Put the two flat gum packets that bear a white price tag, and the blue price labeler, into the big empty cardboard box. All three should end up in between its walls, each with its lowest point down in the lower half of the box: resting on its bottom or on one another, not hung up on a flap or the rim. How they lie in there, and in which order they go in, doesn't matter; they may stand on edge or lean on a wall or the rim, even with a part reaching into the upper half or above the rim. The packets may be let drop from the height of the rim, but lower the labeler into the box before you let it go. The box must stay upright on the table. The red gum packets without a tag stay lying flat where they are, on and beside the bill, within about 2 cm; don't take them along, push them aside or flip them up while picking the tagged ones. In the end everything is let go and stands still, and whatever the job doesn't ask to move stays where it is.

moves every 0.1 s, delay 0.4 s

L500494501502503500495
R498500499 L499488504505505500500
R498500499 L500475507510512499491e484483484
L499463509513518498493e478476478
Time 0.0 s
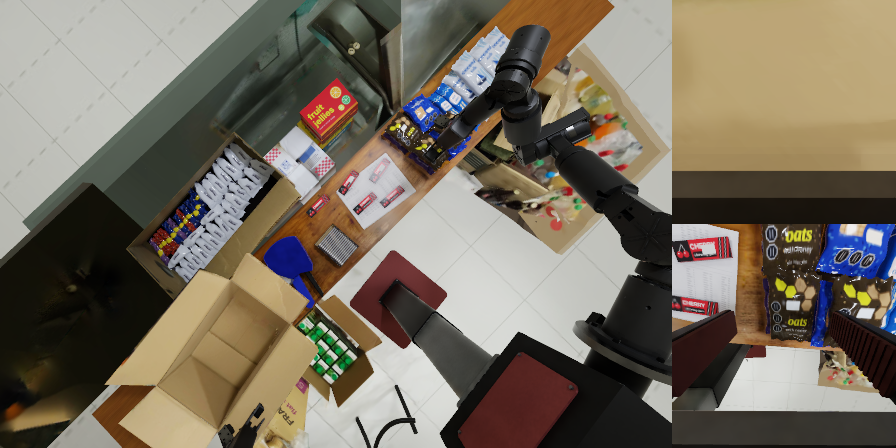C587 R573716315499600502565499576086e625685304 L443714128499600502564499577088e456688083

L498451509517522498485
L499444513521526497490
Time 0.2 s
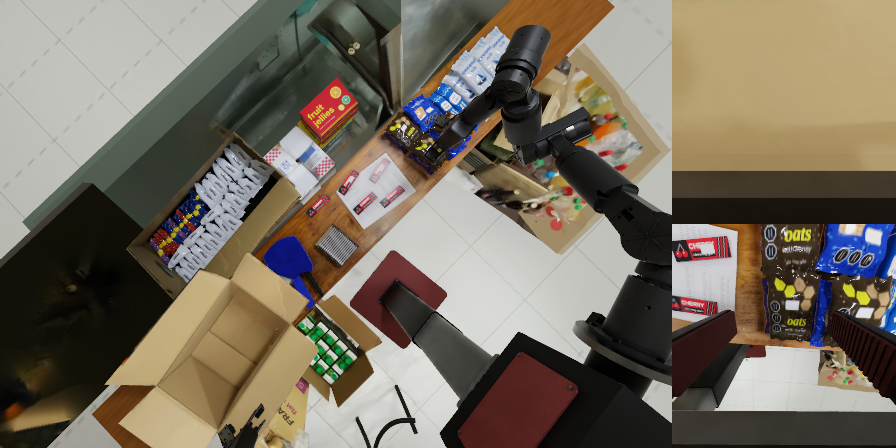C587 R573716315499600502565499576086e625685305 L444713128500600504566498575085e455687083

L501451518520524497486e484478487
L504461521518521497493e488481483
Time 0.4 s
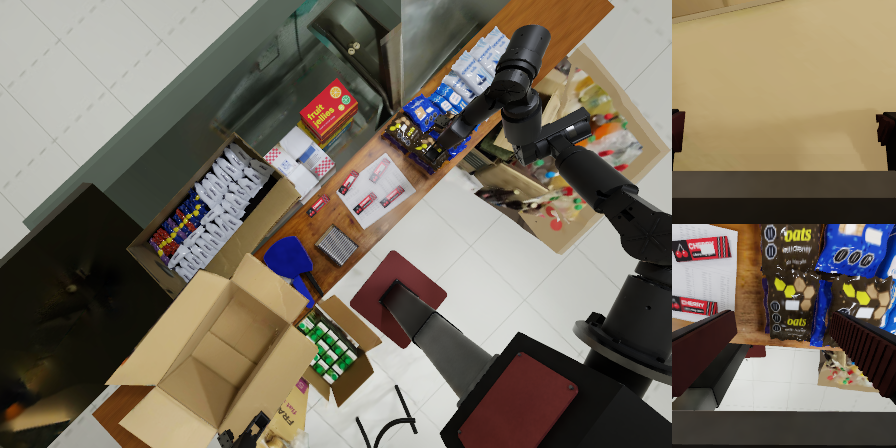C587 R573716315499600502565499576086e625685305 L444707129502599511575491566080e452684080

L509470528510509499491
L513475537504497500495
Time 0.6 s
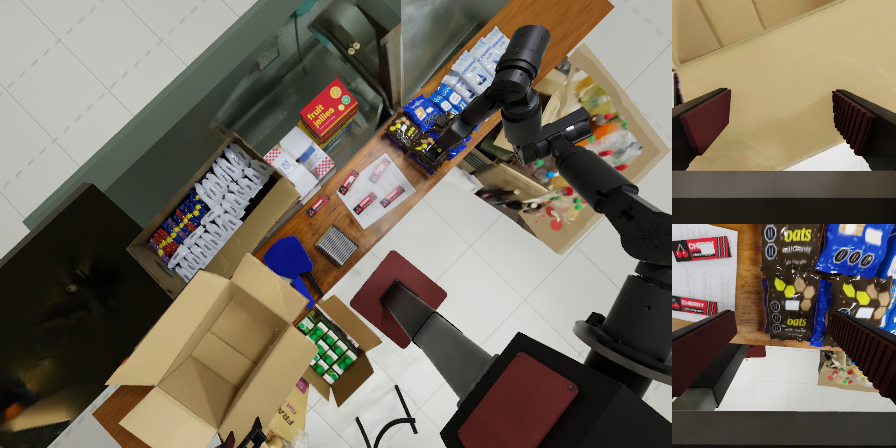C587 R573716315499600502565499576086e625685305 L445697132508597523586482548070e448680078

L521482551503495501491e490483524
L526488561502494501494e494485532
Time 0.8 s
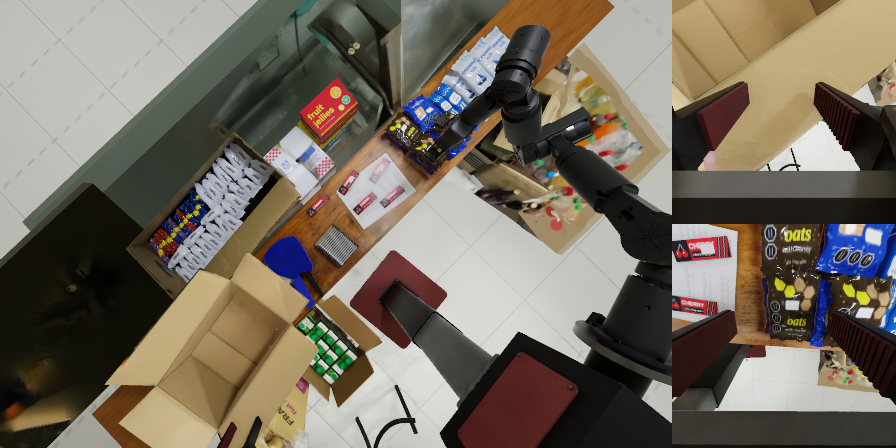C587 R573716315499600502565499576086e625685305 L445688136515593534593474528062e445675077

L531492561502494501491
L536492560502495501495
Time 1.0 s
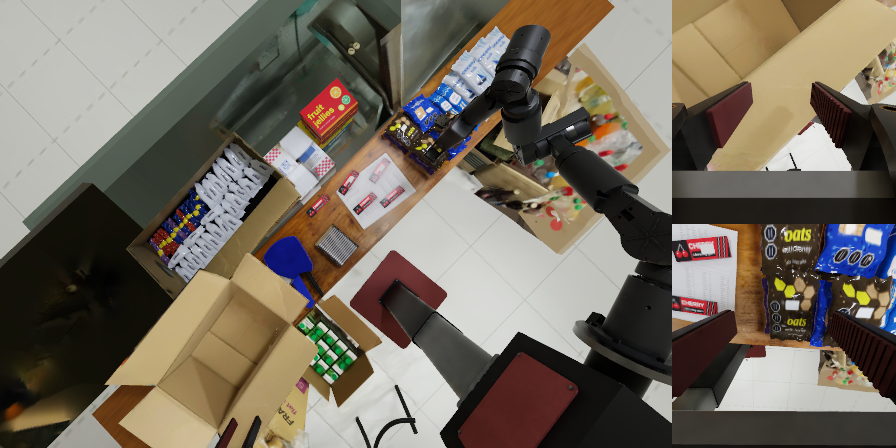C587 R573716315499600502565499576086e625685305 L448682142518591539593472524057e443672078

L541493556496494513500
L544494553489493524500
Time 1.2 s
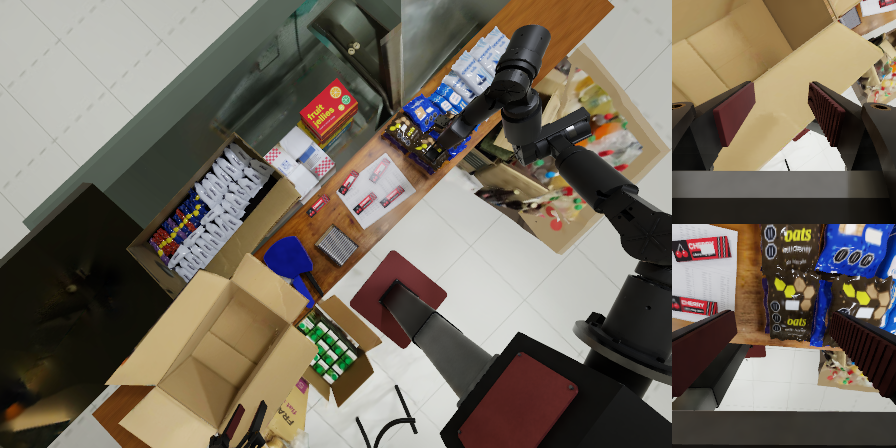C587 R573716315499600502565499576086e625685305 L453679153515590540592472528052e442669084

L548494550487495528500
L550494548487494528500
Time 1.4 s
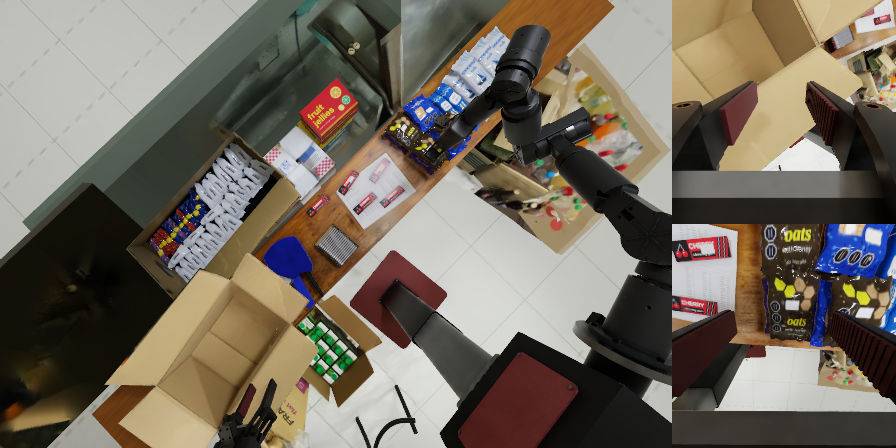C587 R573716315499600502565499576086e625685305 L459678165513590542590472533047e441666093

L544503540488494526500
L536512533488494525500
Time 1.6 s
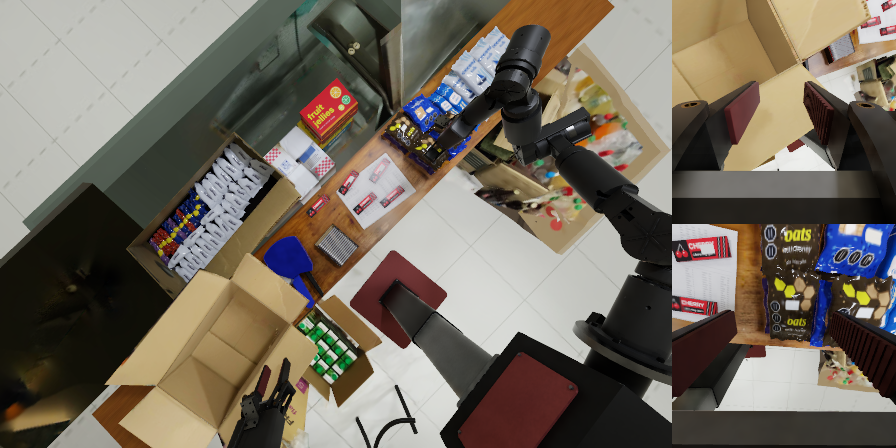C587 R573716315499600502565499576086e625685305 L468678176500593537590484541045e443659109

L527527525493497514500
L519540519498500504500e518508510
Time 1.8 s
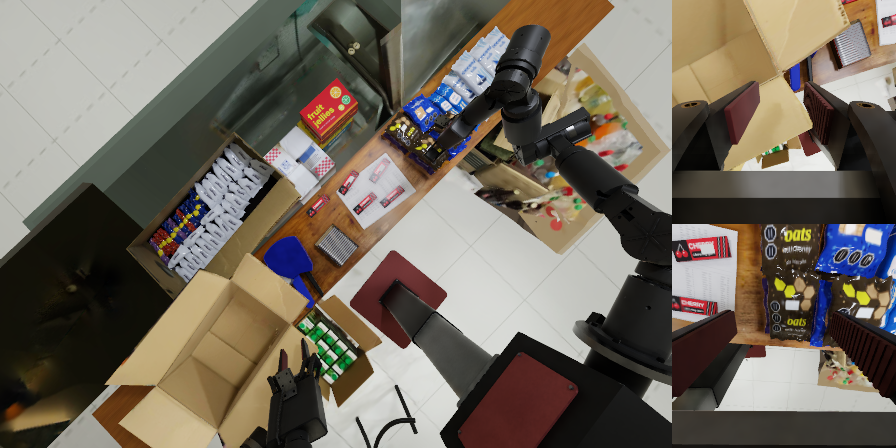C587 R573716315499600502565499576086e625685305 L478678186479594526588506547045e451648130

L505555510e499523494
L496564504
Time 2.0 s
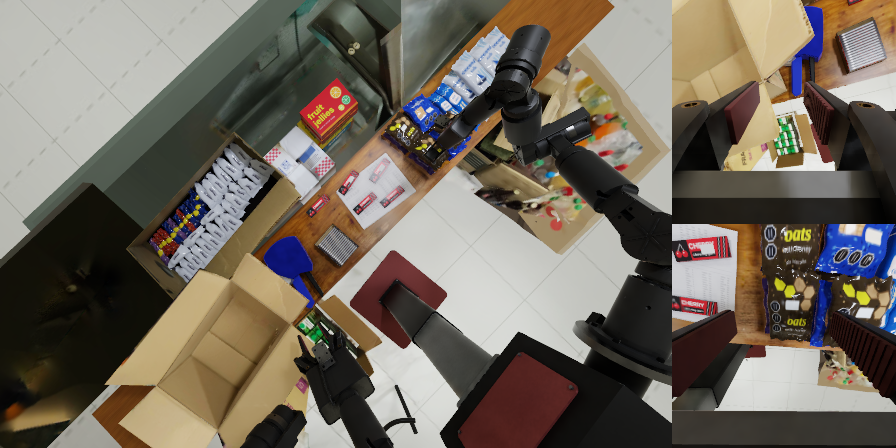C587 R573716315499600502565499576086e625685305 L486679194461590516583527549045e464641147

L487567504
L480566506
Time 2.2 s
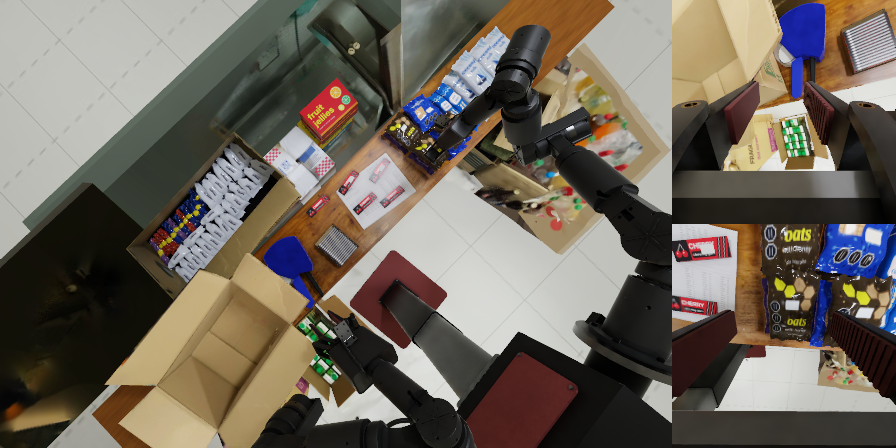C587 R573716315499600502565499576086e625685305 L492686198453587512579536549045e472641153

L475553508
L473542510
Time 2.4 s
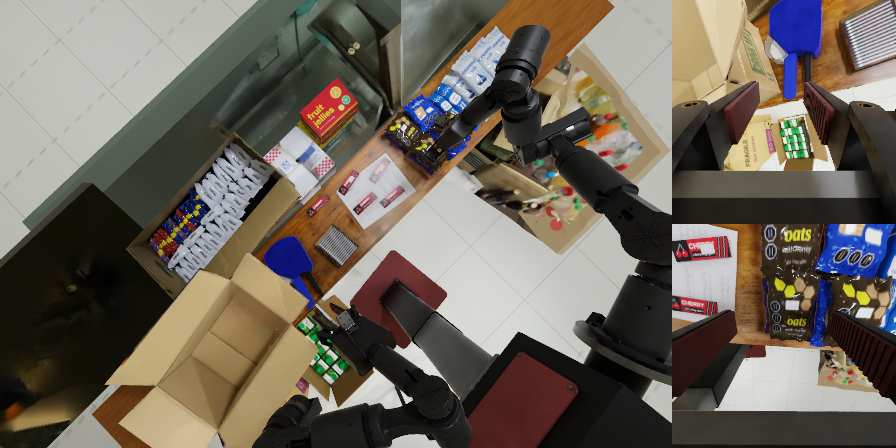C587 R573716315499600502565499576086e625685305 L492698200452587512579537549045e472646151

L479526509e494513488
L485514507e497509493
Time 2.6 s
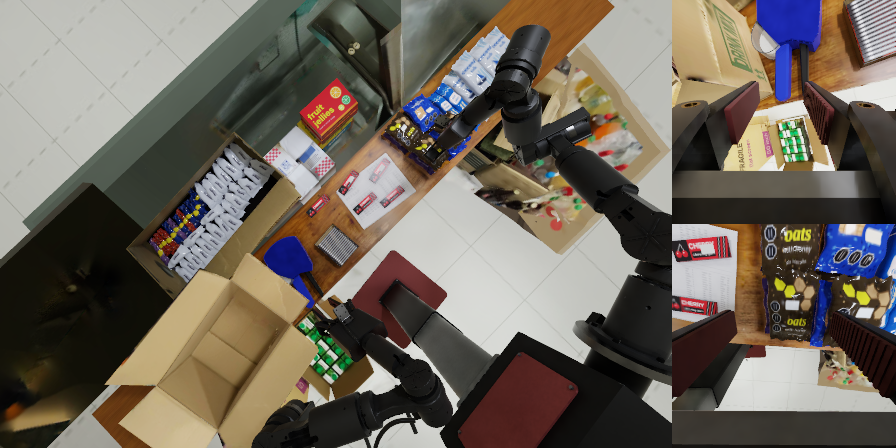C587 R573716315499600502565499576086e625685305 L490712201453587512580536549045e469652147

L493506504
L498500502
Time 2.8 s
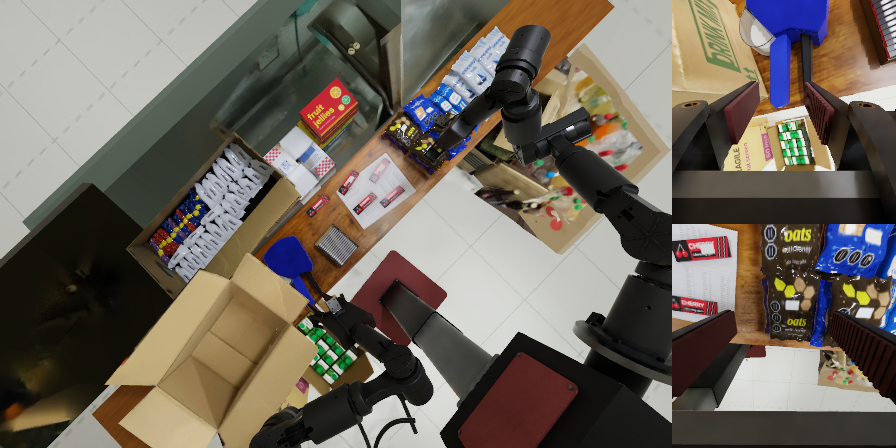C587 R573716315499600502565499576086e625685305 L485723202453587511580537548045e467657143

L499499502
L499499503
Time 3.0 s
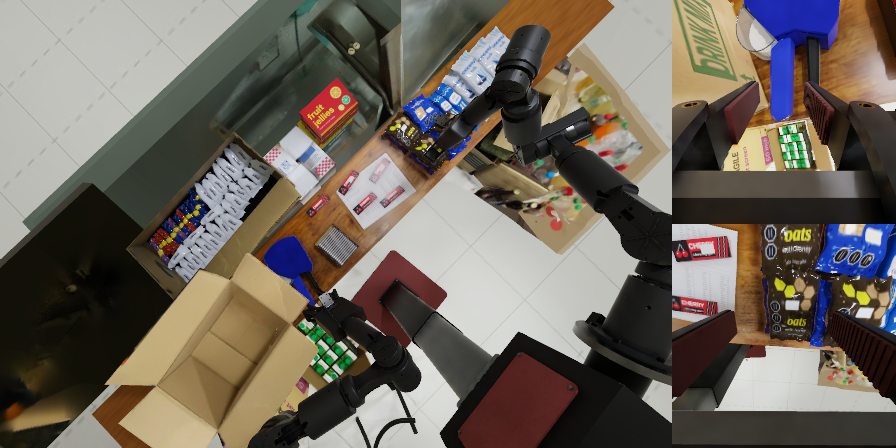C587 R573716315499600502565499576086e625685305 L481728204453587511579537549045e465659141

L499498503
L499498502
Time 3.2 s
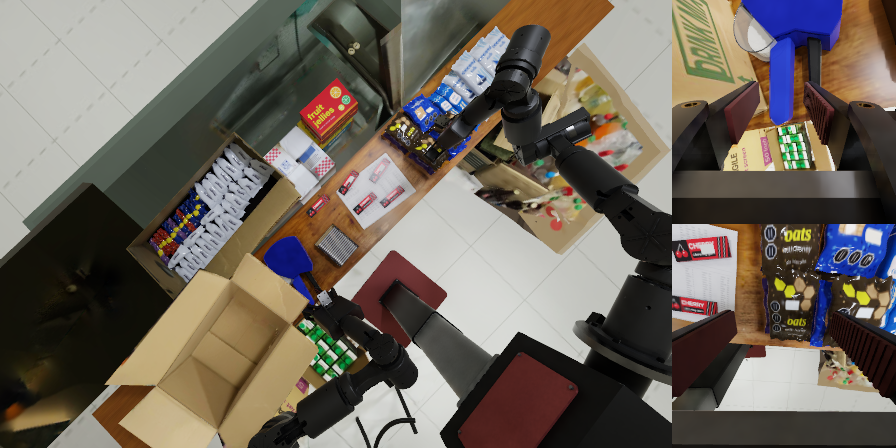C587 R573716315499600502565499576086e625685305 L480729204453587511579537549045e465660140

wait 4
L497504503
L493508505499500499500
L487515506498499499500
L483520508497499498500
L486521506
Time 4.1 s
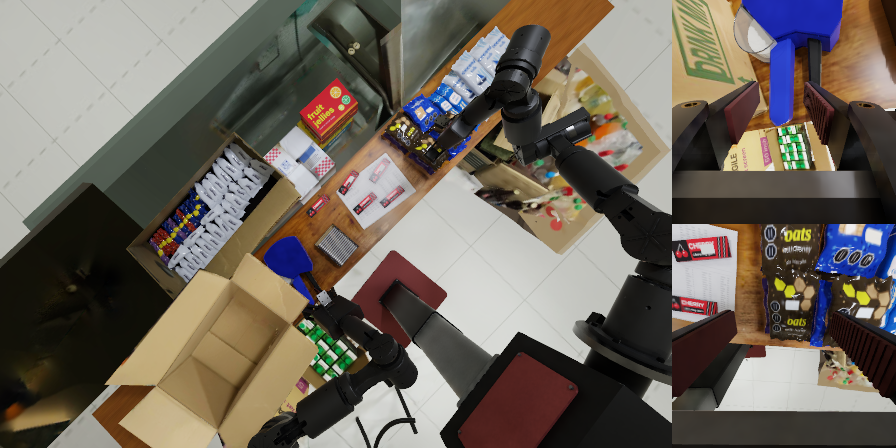C587 R573716315499600502565499576086e625685305 L479729205453587511579536549045e465660140

L489519503
L493513500
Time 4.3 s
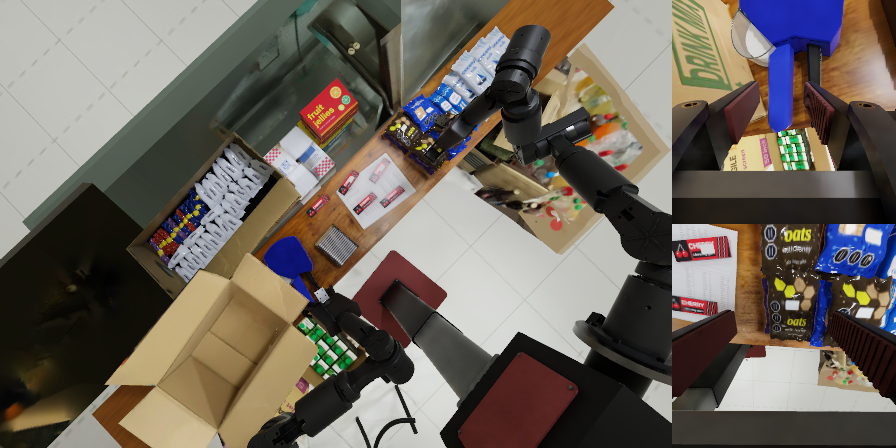C587 R573716315499600502565499576086e625685305 L478731206453588511579536549045e465660140

L495507499
L497505500
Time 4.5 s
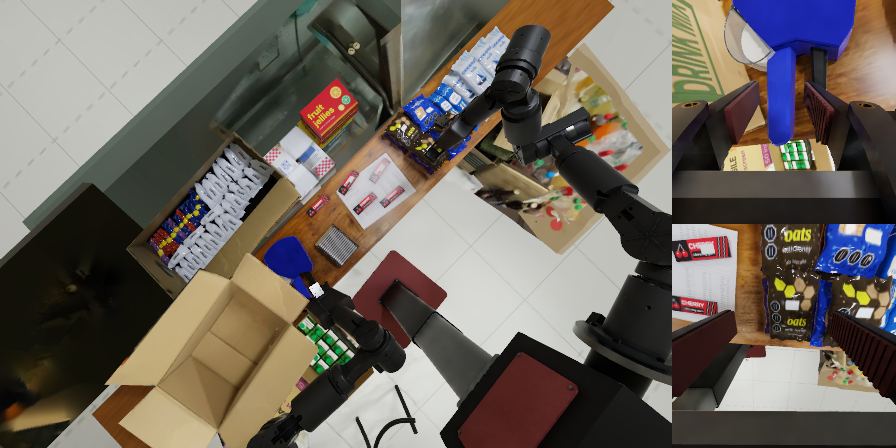C587 R573716315499600502565499576086e625685305 L474735208455589509580536548045e464660139

L498505500
L499503500500500500460
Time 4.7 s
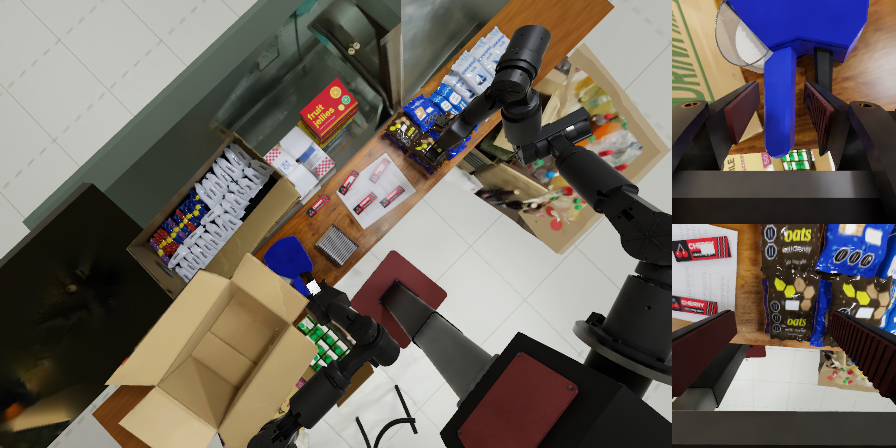C587 R573716315499600502565499576086e625685305 L473739209455589509580536548045e464661139

L499501500500500500460
L499500500500500500465
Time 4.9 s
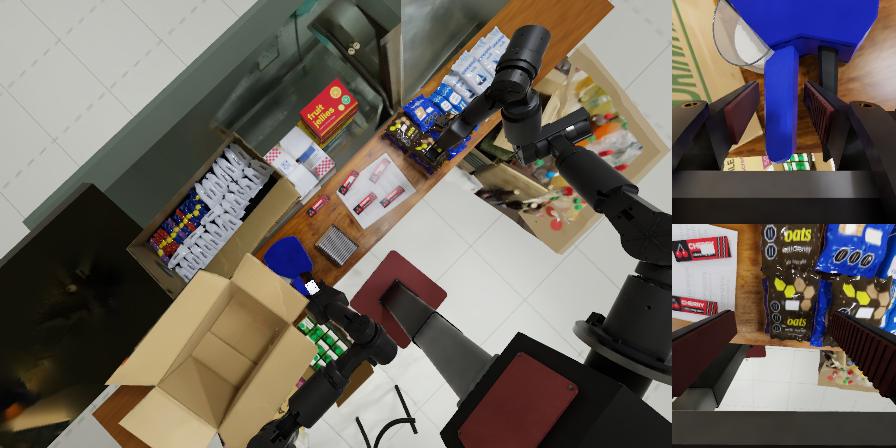C587 R573716315499600502565499576086e625685305 L472740209455589509580536549045e464662138

L500500500500500500464
L500500500500500500464
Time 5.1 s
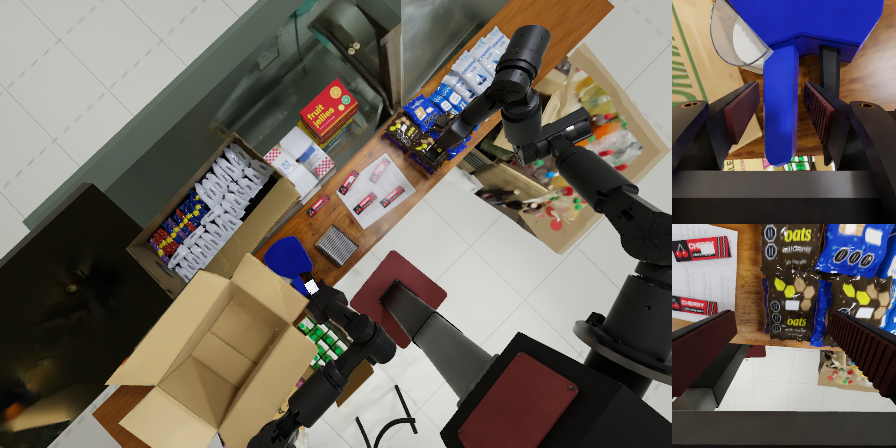C587 R573716315499600502565499576086e625685305 L472741209455589509580536549040e464662138

hold
hold
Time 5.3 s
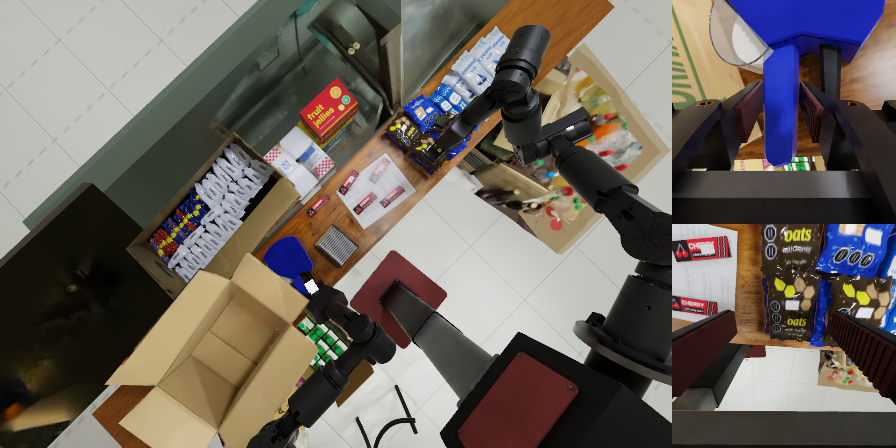C587 R573716315499600502565499576086e625685305 L471741209455589509580536548036e464662138

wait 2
L502500501502498498490
L504500501503496496490
L507501503507491491490
L511501505510487487490
L512502504511487486490
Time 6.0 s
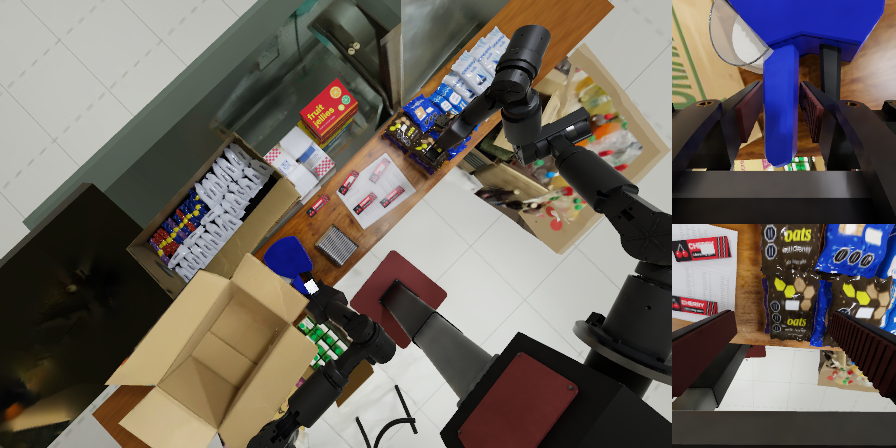C587 R573716315499600502565499576086e625685305 L471741209455589509580535549036e464662138

L511501504511487486466
L509501503507491491468
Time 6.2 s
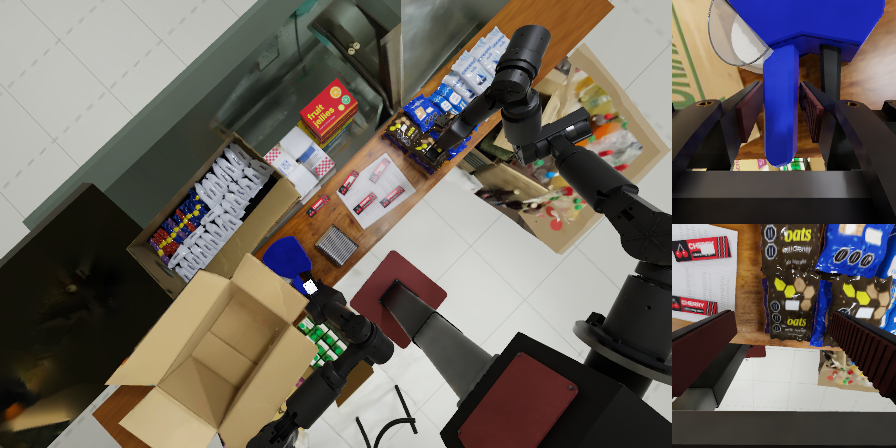C587 R573716315499600502565499576086e625685305 L472741209458590510579530554036e463663136

L508501503504495495469
L510494500502498497470
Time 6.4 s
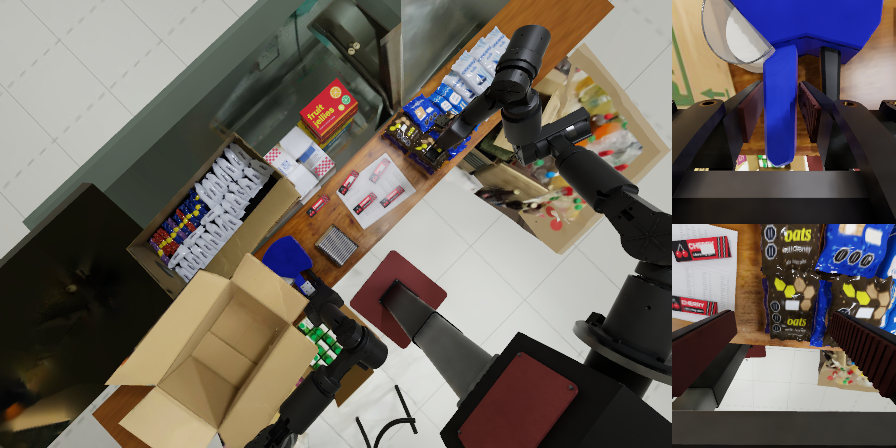C587 R573716315499600502565499576086e625685305 L474741211466593514575518564033e460665133

L511487497500500499471
L516473492
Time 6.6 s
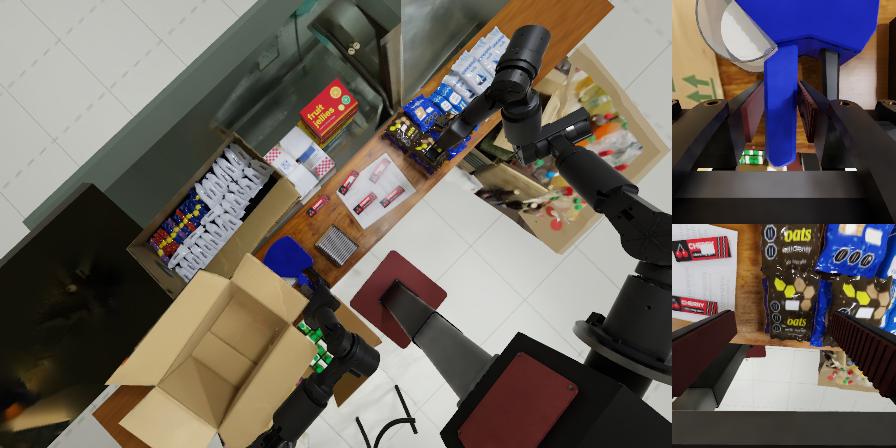C587 R573716315499600502565499576086e625685305 L477741211473595518570506571030e459667129

L519460487
L521462491501506500490
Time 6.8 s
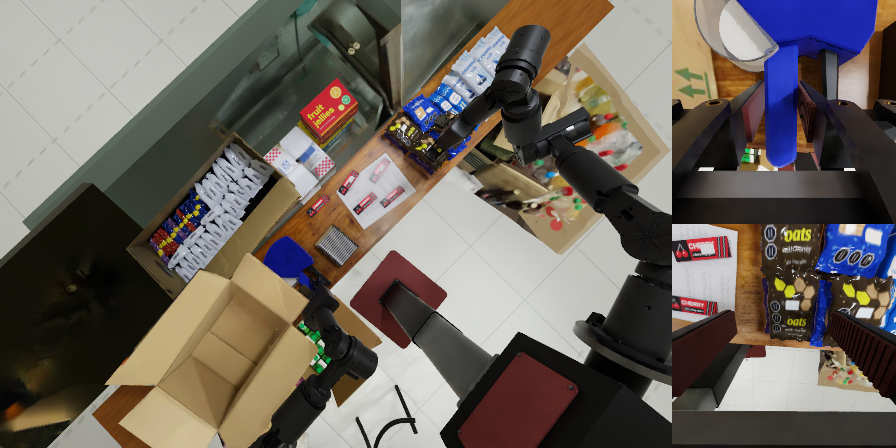C587 R573716315499600502565499576086e625685305 L478741212476595519567502574029e458667128

L522469495501510500490e504496508
L527475499500520500490e502497505
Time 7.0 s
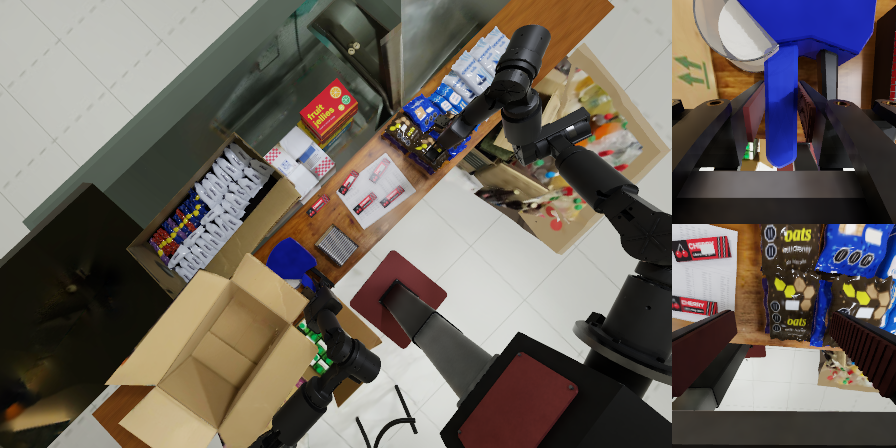C587 R573716315499600502565499576086e625685305 L481738210477595519567502574029e458667128

L532478503500530500490
L529476504501531499490
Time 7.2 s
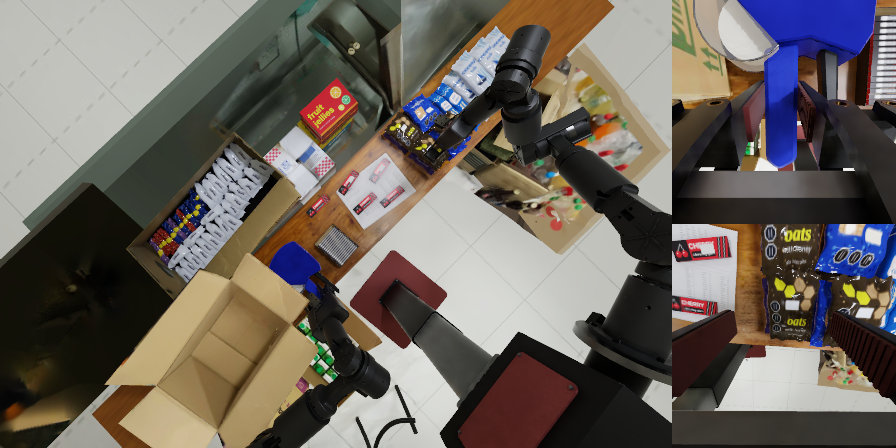C587 R573716315499600502565499576086e625685305 L485730207477595519568502573029e458665130

L524473504501529499490
L517464504500524499490
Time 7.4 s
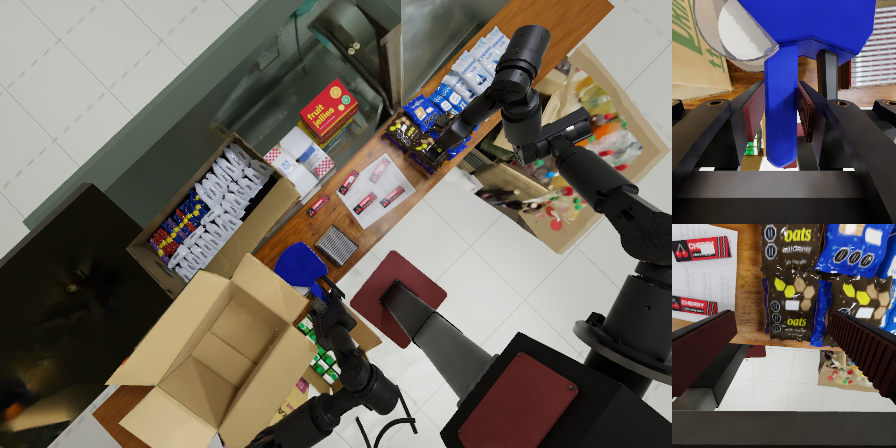C587 R573716315499600502565499576086e625685305 L489724206479595521576503565029e459664131

L513456504500520499490
L508442505501520500490e500476513
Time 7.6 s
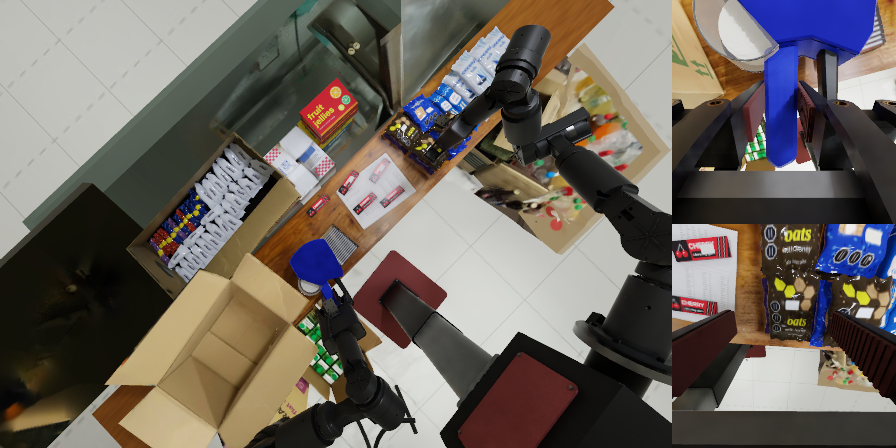C587 R573716315499600502565499576086e625685305 L497720207485596525590503544029e458662132

L504432504501522500490e501471515
L501429503501523499490
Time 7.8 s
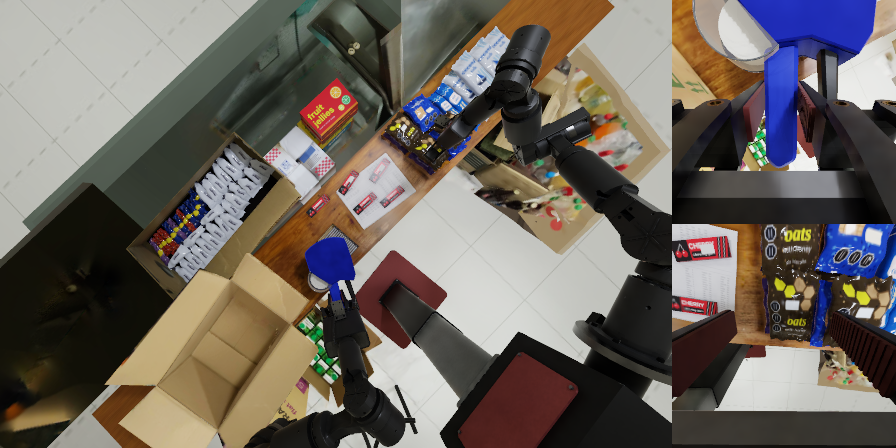C587 R573716315499600502565499576086e625685305 L501714207491596528597502524029e457659132

L499429502501523499490
L484437493500522499490
